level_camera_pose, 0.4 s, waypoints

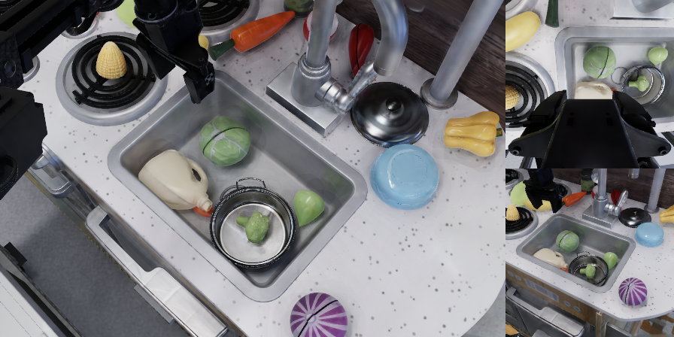R -75 462 342, 13 99 -6, 73 -14 -66, 49. Camera 550, 0 89 45, 100 0 0
R481616335513599494573486434049

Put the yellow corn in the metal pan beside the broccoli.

R462616348503600499575497434050
